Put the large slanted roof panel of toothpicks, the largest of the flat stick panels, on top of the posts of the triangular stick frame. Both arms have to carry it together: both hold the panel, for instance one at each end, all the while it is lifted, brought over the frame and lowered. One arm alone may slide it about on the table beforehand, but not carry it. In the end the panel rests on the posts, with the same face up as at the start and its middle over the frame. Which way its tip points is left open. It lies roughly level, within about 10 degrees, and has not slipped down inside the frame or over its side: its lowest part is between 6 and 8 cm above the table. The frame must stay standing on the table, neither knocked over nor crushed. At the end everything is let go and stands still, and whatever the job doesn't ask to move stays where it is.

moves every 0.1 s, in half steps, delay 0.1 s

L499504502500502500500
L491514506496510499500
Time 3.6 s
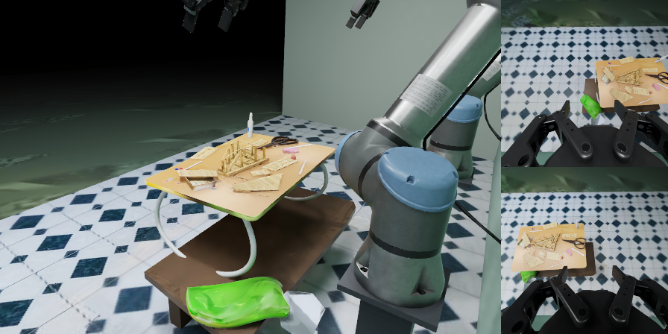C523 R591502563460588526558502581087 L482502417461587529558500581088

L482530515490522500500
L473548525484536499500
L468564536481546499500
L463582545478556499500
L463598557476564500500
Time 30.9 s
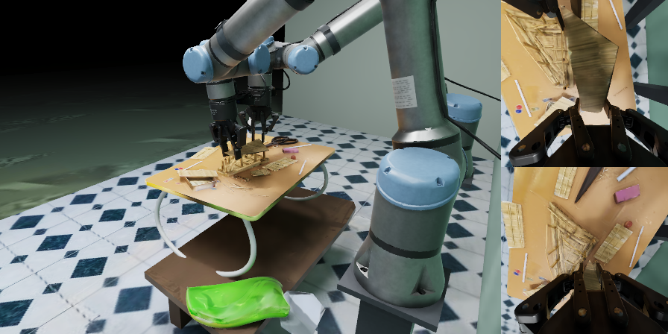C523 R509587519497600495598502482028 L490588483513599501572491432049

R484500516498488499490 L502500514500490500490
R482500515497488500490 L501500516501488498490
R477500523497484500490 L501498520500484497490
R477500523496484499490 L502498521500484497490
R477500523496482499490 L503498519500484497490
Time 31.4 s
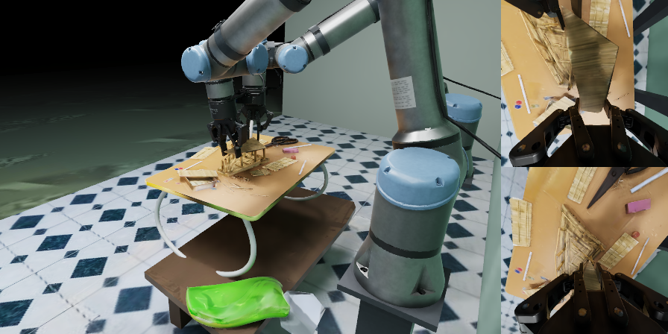C523 R505587524499600493600501492027 L490588486514599501579489440049

R476500520497484500490 L503500519500484500490
R475500522497484500490 L502500521498484499490
R475500522498484499490 L502500521498484499490
R475498522497482500490 L503498524500484497490
R477500518497484500490 L505500521501484498490
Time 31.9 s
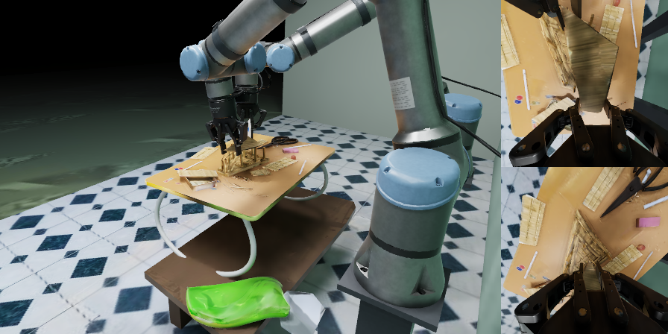C523 R500588529501600492600500505027 L489588490515599502586488451049

R477500518497484500490 L504500522500484500490
R476500517498484499490 L502500521500484500490
R477500518499484502490 L503498524500484500490
R480500515499486502490 L502498521502486501490
R481500513499486502490 L503498519502488501490
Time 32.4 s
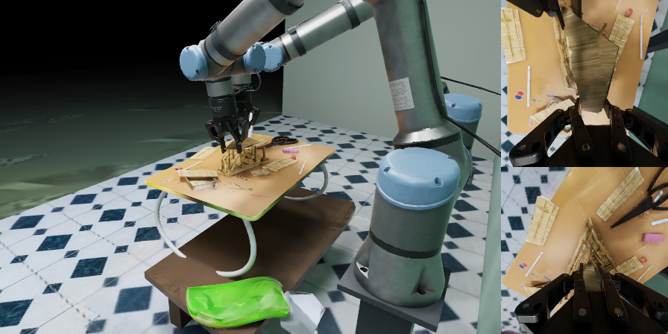C523 R495588534501600491599500517027 L490588494514599503592488462049

R483498510498488499490 L502498518500490500490
R484500509499490502490 L503500517500490500490
R487502508499490502490 L503502517500492500490
R487502505499490502490 L504502515502492501490
R488502506498492499490 L504502515503492500490
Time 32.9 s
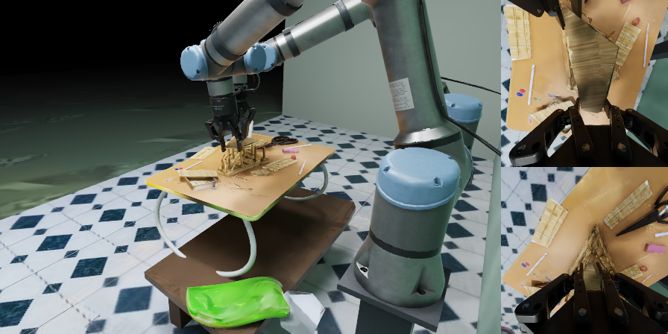C523 R492588537502600491597501526027 L490588496514599504594488469049

R489500505500494500490 L504500515503492500490
R489502505499494502490 L502502514501494498490
R490502503499494502490 L504502512500496500490
R493500500 L502500511
R494500498498496499490 L503502510502498501490
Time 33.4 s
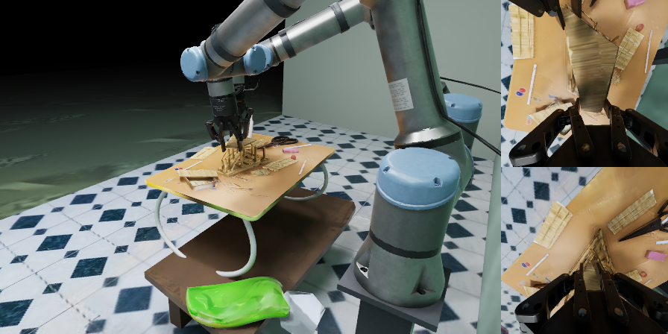C523 R490589539502600491596501529027 L490588498513599505596488474049

R494502498 L503504510500496500490
R493504500499494502490 L503504510
R494504498 L504504508
R494502498 L503502510503498500490
R494502498498498499490 L503502510
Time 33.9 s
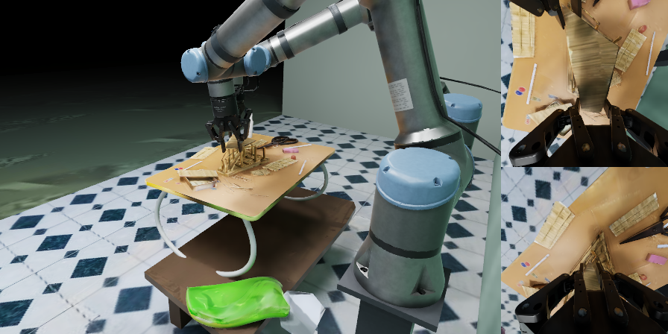C523 R489589540502600491595501532026 L489589499513599505596488476049

R494502498 L505504511
R495504497498496499490 L504504508502498501490
R495504497 L504504508
R495504497 L504504508
R495504497 L503504507
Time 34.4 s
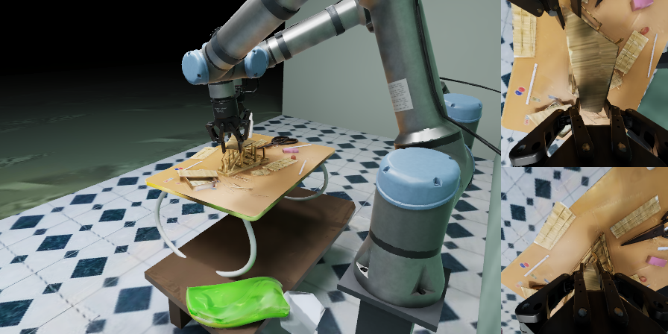C523 R489590540503600491594500533026 L489590499513599505597489478049

R497504498 L504504508501498498490
R497504498499498502490 L504504508
R497504498 L504504508
R498502496 L503502507
R498500496 L503502507
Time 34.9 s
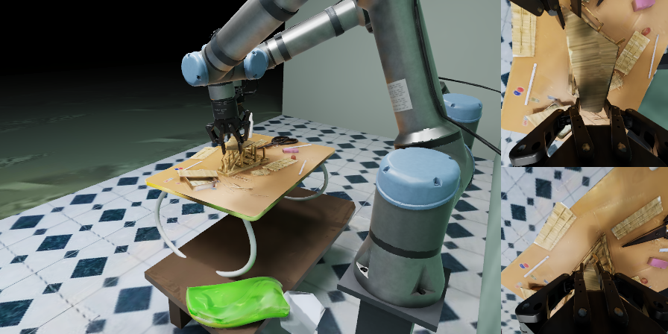C523 R488591541503600491594501534026 L490591500513599505597488479049

R499500494 L503500507
R499500494 L503500507
R499500494 L503500507
R499498494 L503498507
R499498494 L503498507
R499498494 L503498507
R499498494 L503498507
R499498494499498502514 L503498507502500501514
R499498494499498502514 L503498507502500501514
R499498494499498502514 L503498507502500501514
R497496498500500500507 L505500503500500500507
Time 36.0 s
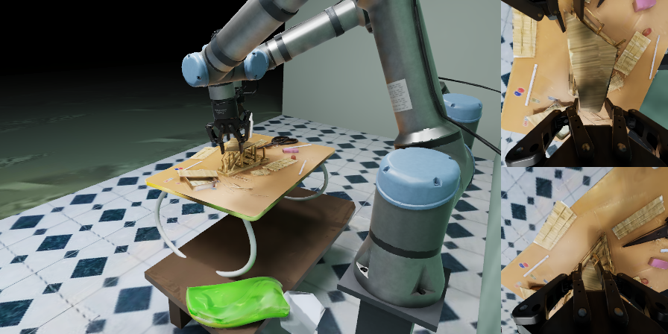C523 R488592540502600491594501535040 L490591500513599506597489479063

R498496499 L503500502
hold
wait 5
R499494502 L500492500
R499486502 L501486498
R500466507500500500508 L502464494500500500508
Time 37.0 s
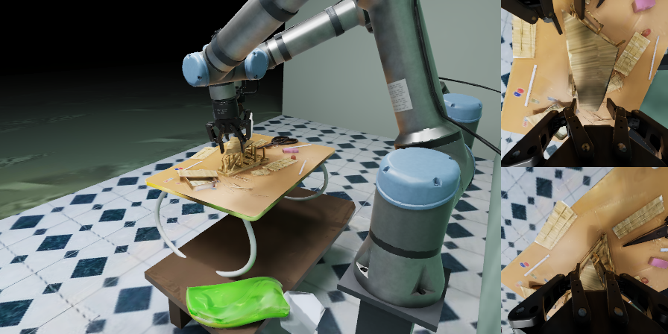C523 R488590540502600491594501535040 L490590500513599506597489479063

R500452510500500500508 L500450490500500500508
R500434517500500500514 L498428486500500500513
R501424520500500500506 L497422481500500500506
R501426523500500500508 L498422479500500500508
R499434522 L498430479
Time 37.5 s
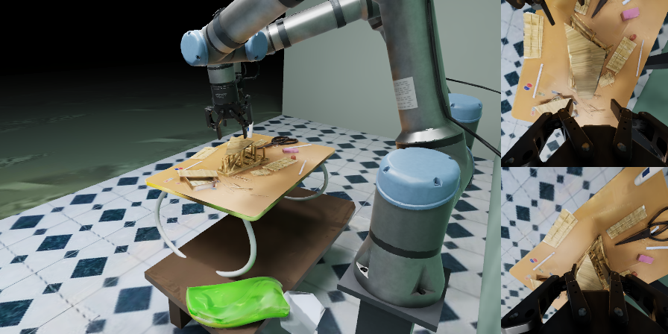C523 R488576543502600491594501535054 L490576497513599506597488478077

R500452517 L497448483
R500462514 L498460486
R501482508 L497482493
R499492504 L498490496
hold
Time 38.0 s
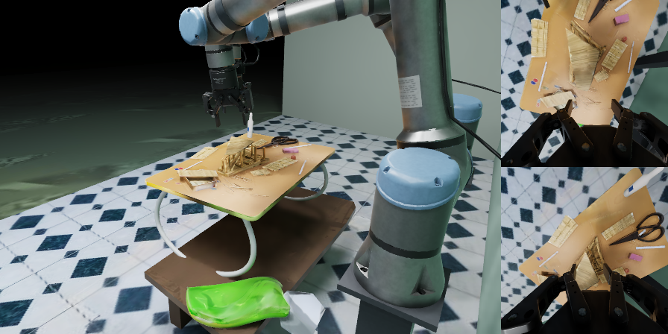C523 R488569546503600491594501535056 L490568495513599506597488478079

hold
hold
hold
hold
hold
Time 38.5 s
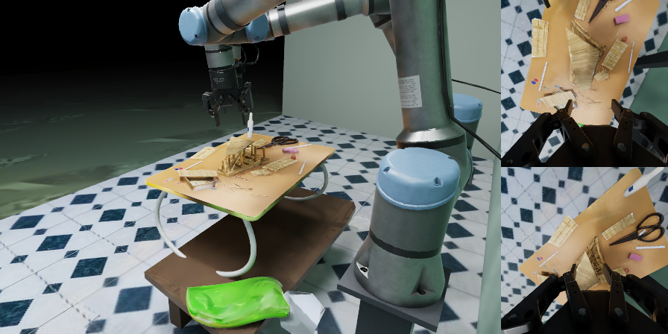C523 R488569546502600491594501535056 L490568495513599506597488479079

hold
hold
hold
hold
hold
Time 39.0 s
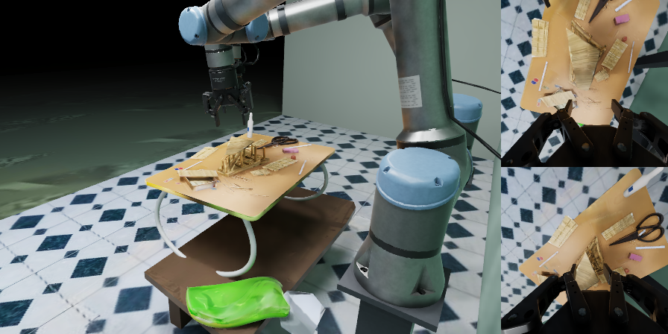C523 R488569546502600491594501535056 L490568495513599506597488479079

hold
hold
hold
hold
hold
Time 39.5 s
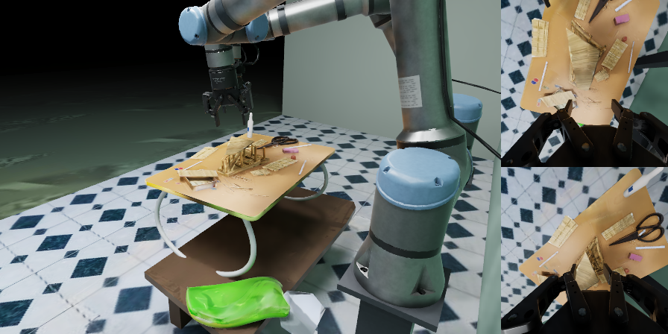C523 R488569546502600491594501535056 L490568495513599506597488479079

done
